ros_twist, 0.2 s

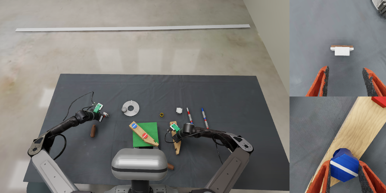R 370 -239 73, 12 10 -99, 60 -80 0, 32. L 539 311 92, 43 -25 -87, -50 -87 0, 42. Camera 52 -24 1212, 50 1 -87, -1 -100 -2

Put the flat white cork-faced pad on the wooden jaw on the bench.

right_twist: {linear: {x: 0.000, y: 0.000, z: -0.027}, angular: {x: 0.00, y: 0.00, z: 0.00}}
right_gripper: {position: 0.000}
left_twist: {linear: {x: 0.025, y: -0.012, z: -0.045}, angular: {x: 0.00, y: 0.00, z: 0.00}}
left_gripper: {position: 0.042}
